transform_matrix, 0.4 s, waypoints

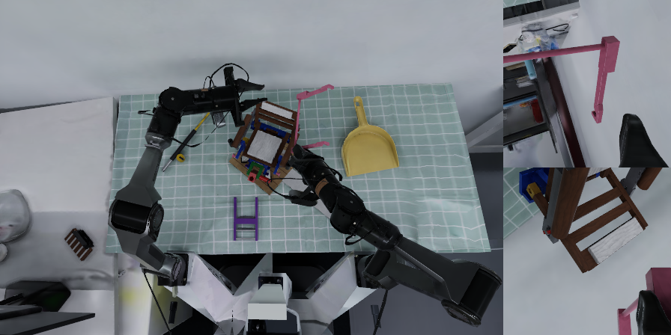R 285 -84 293, 81 37 -46, 3 76 65, 14. L 414 16 360, 29 -90 -34, 93 19 31, 25. Camera 0 -11 1062, 30 6 -95, 1 -100 -6
right matrix: -0.590 0.027 0.807 0.285 0.536 0.761 0.366 -0.084 -0.604 0.648 -0.464 0.293; gripper: 0.014
left matrix: 0.212 0.933 0.291 0.414 0.402 0.189 -0.896 0.016 -0.891 0.307 -0.336 0.360; gripper: 0.025

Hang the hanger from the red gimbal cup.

right matrix: -0.529 0.289 0.798 0.285 0.784 0.527 0.328 -0.103 -0.326 0.799 -0.505 0.297; gripper: 0.000
left gripper: 0.027
